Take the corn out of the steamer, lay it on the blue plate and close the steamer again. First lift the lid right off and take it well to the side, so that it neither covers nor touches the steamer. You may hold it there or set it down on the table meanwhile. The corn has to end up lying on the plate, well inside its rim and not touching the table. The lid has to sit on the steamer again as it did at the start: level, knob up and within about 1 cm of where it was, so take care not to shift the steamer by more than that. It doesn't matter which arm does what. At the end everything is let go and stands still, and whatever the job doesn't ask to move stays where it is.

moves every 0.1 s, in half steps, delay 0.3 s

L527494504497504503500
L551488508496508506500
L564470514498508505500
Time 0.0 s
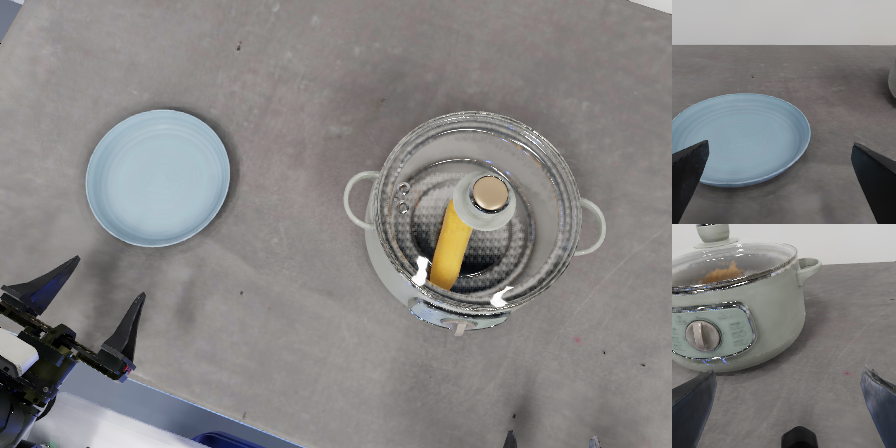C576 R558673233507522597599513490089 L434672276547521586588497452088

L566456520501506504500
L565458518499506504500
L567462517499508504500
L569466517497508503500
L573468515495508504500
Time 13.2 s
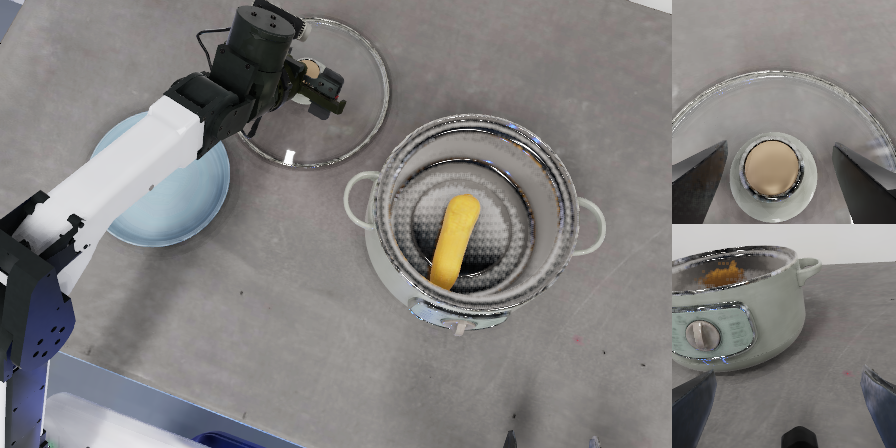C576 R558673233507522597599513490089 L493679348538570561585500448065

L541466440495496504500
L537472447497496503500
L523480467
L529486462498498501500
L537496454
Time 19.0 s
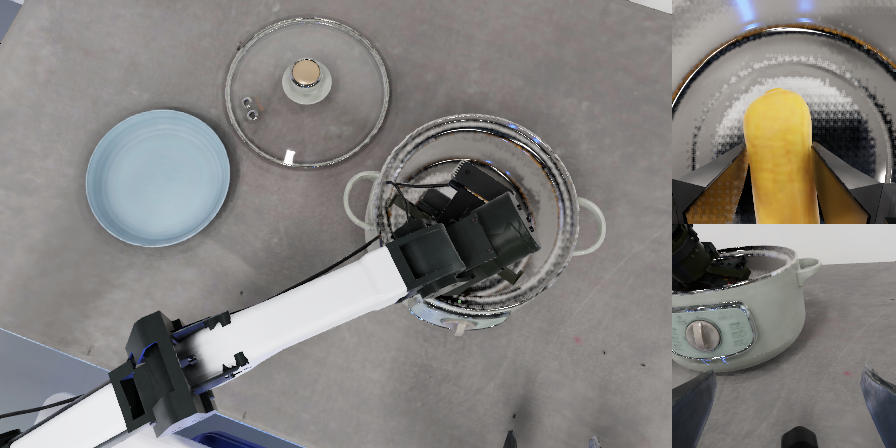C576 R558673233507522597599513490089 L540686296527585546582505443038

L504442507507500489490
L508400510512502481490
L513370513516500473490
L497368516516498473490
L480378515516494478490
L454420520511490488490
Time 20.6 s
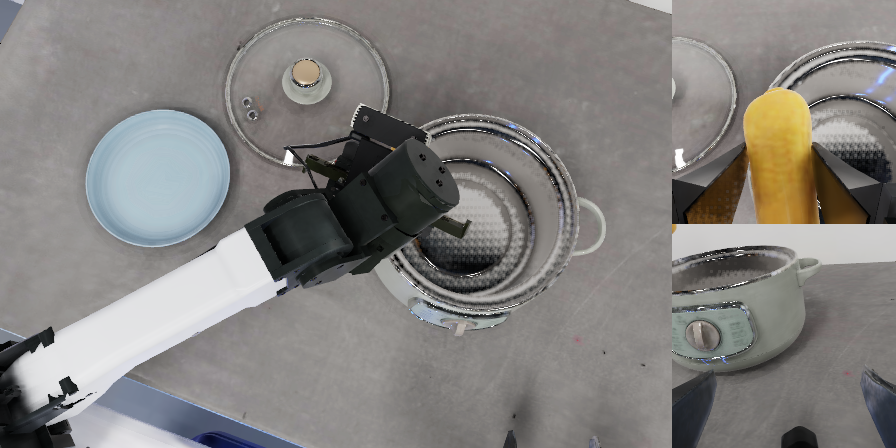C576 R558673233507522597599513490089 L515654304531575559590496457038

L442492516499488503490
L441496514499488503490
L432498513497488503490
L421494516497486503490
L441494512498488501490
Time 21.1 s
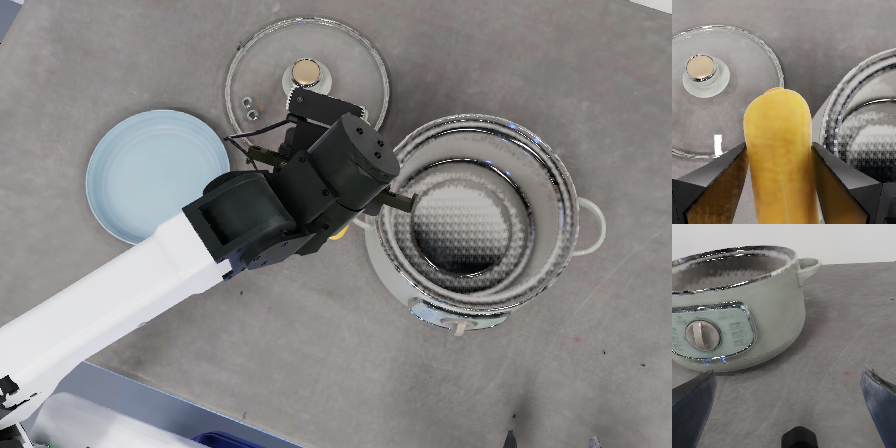C576 R558673233507522597599513490089 L502654307524577560594497466038

L444498509496490501490
L436500509495488504490
L422496514495486504490
L442496509497490503490
L443498507497490503490
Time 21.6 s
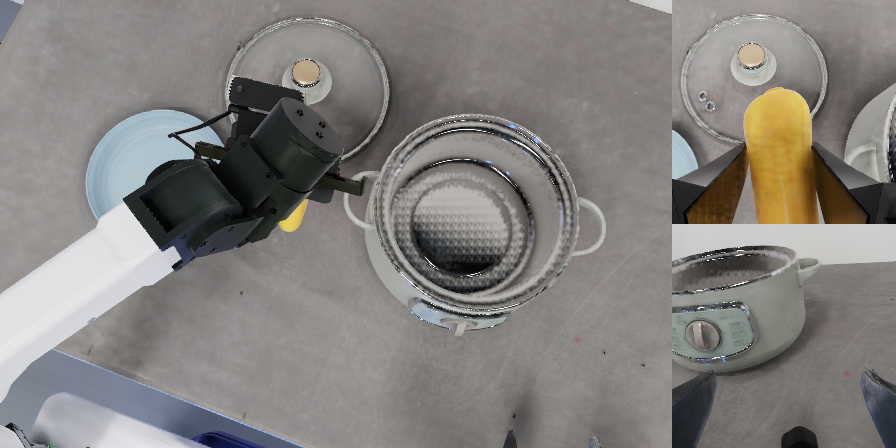C576 R558673233507522597599513490089 L488654310517578560597499475038

L435500507497488503490
L422498512497486503490
L442496509497490503490
L446506508497492503490
L437516509495490504490
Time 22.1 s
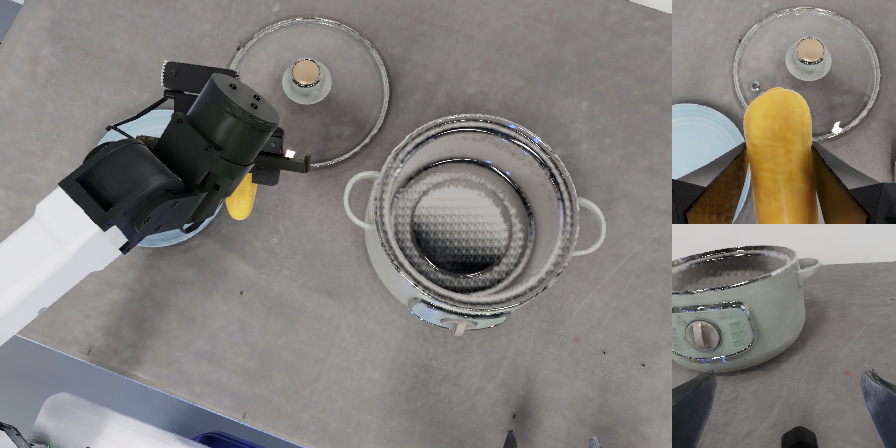C576 R558673233507522597599513490089 L470654314507581559599501488037

L426516513497486503490
L448508509498492501490
L456520509500494500490
L455538509500492500490
L445546512498490501490
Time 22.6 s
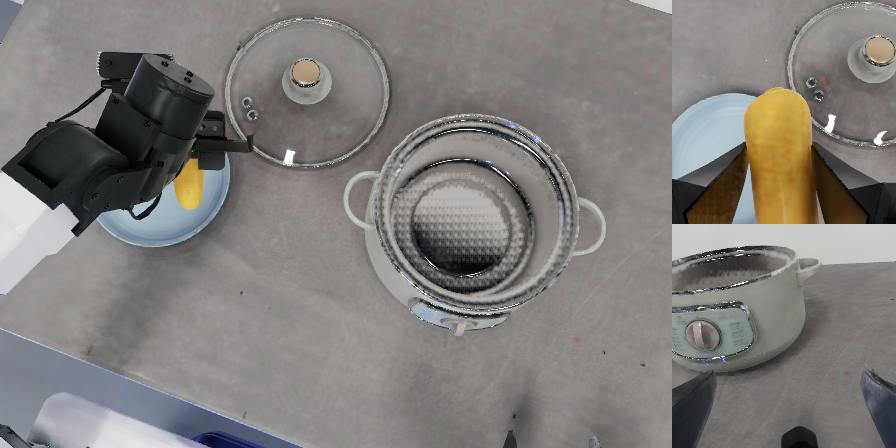C576 R558673233507522597599513490089 L457657316499583556600504497037

L463528510500494500490
L475534508502496499490
L475550508502496499490
L471560508500494500490
L478542510
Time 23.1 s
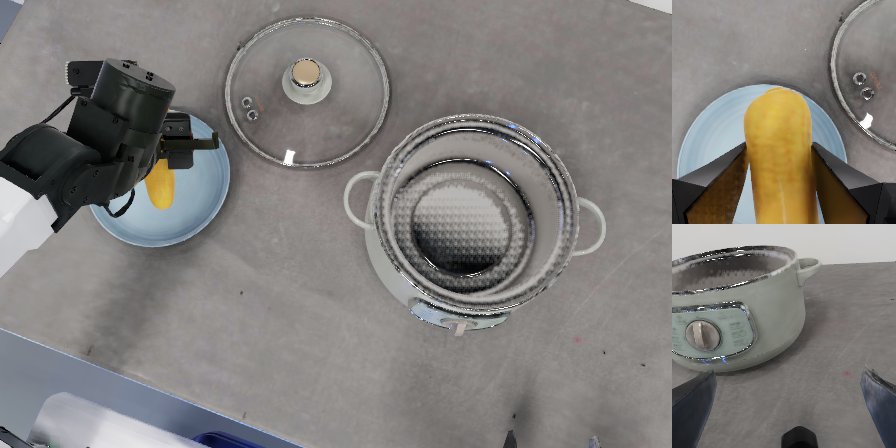C576 R558673233507522597599513490089 L446667318494584554600505504037

L487534506
L491532505504498499490
L491532505
L491526505
L491520505502498499490
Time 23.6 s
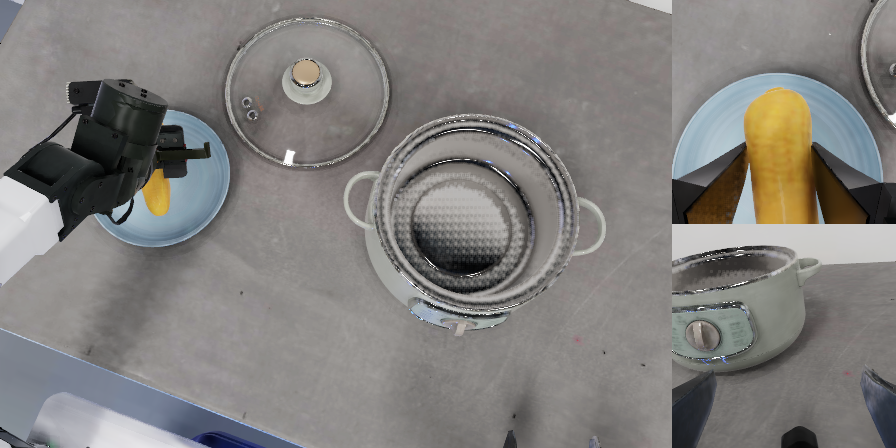C576 R558673233507522597599513490089 L441678319491584553600505508037

L493516504
L494514502
L494512502
L494512502500500500490
L494512502
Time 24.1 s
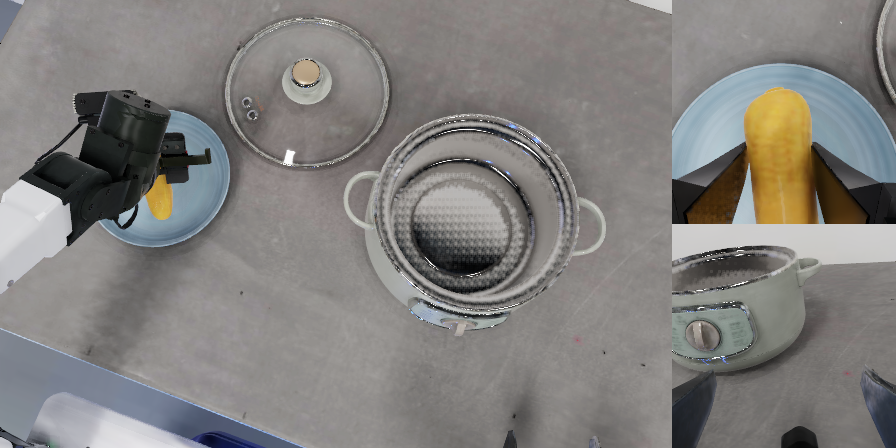C576 R558673233507522597599513490089 L439685320491584553599505509037

L496510499
L497504499
hold
hold
hold
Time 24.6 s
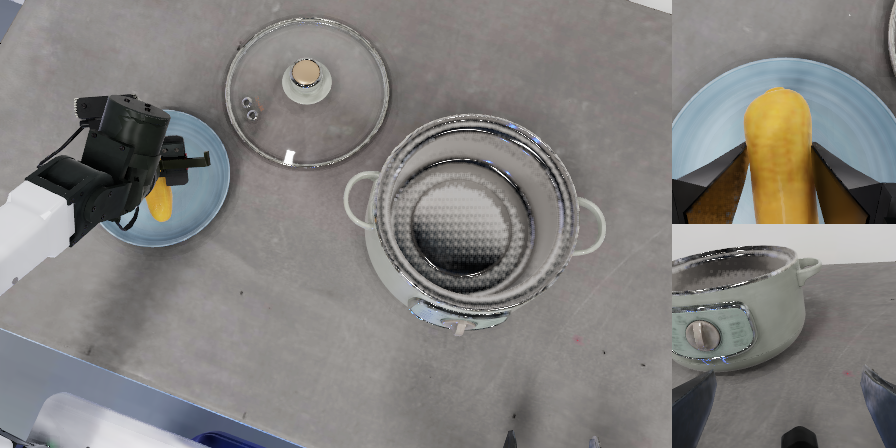C576 R558673233507522597599513490089 L439687320490584553599506510037

hold
hold
hold
hold
hold
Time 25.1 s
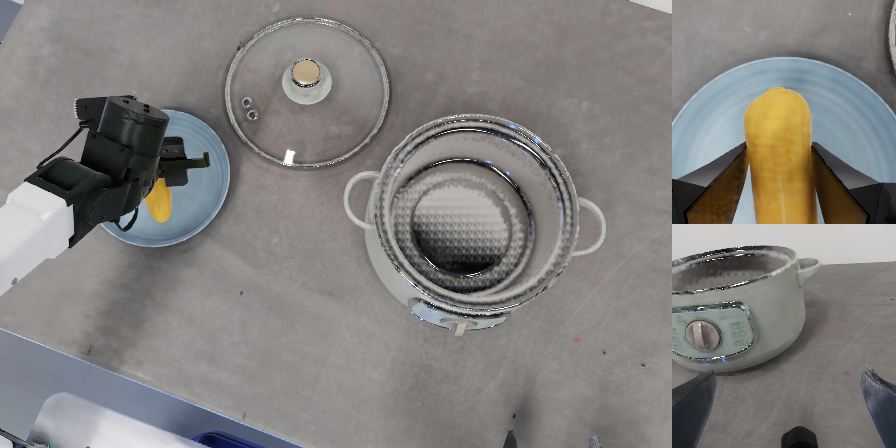C576 R558673233507522597599513490089 L438687320490584553599505509037

L498514505500498500490
L497526510
L497528510
L496524508500498500490
L498520507
L498520507
L498518507
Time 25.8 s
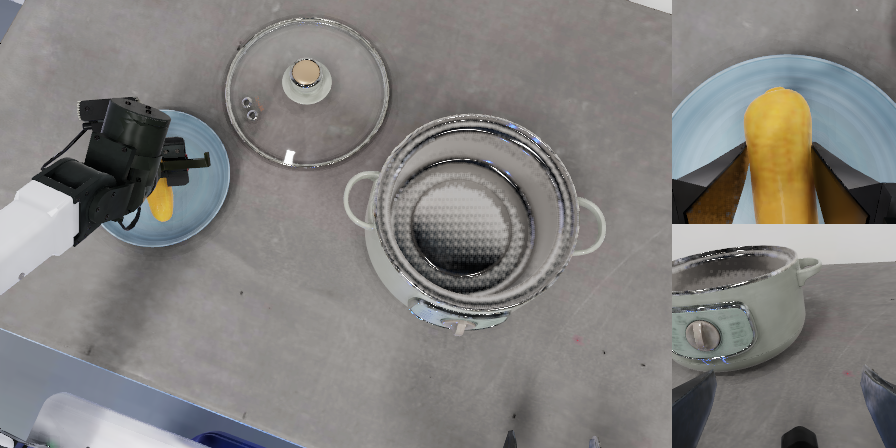C576 R558673233507522597599513490089 L438691321490584553599505510037

L499512503
L500512500
L500514500
L500514500
L500510500500498500522
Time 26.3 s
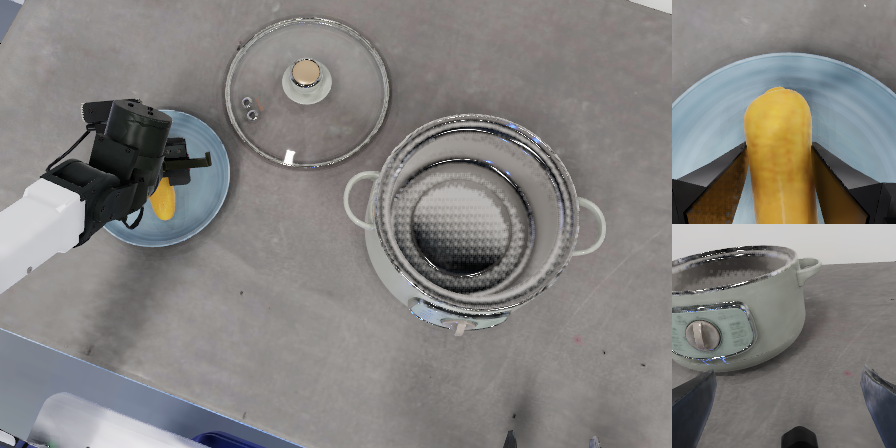C576 R558673233507522597599513490089 L437694322490584553599505511037

L500506500500498500522
L500504500500498500518
L499504498
L499504498
L497504499
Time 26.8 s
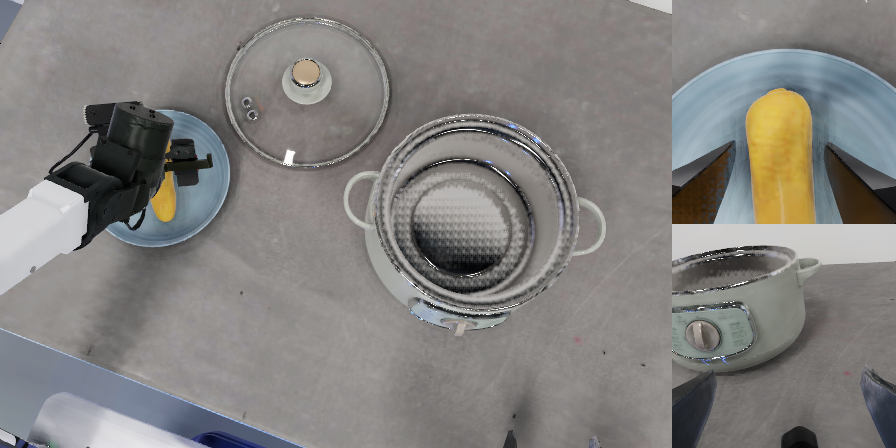C576 R558673233507522597599513490089 L437696323490584554599505511057

L497504499
L497504499
L497504499
L497504499
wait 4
L500476500
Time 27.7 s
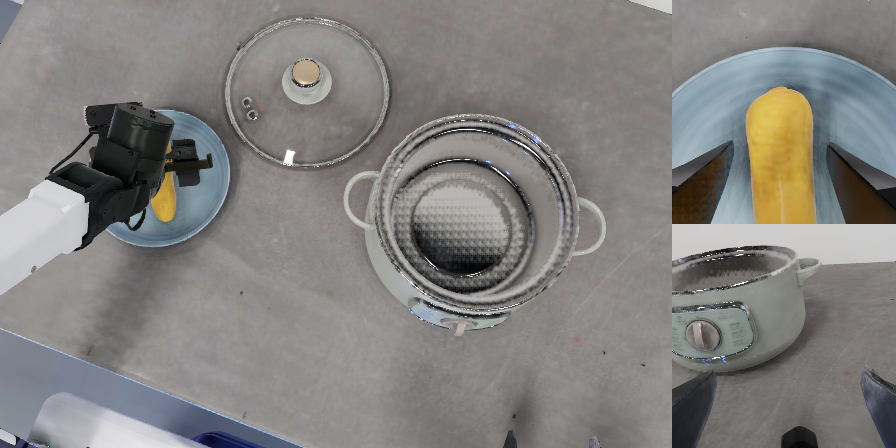C576 R558673233507522597599513490089 L437696322489584553599505512058

L501450502
L518420509504510499500
L532408512506518498500
L550428517506526498500
L564454520505532496500
L557474519505528496500
L560482522507528496500
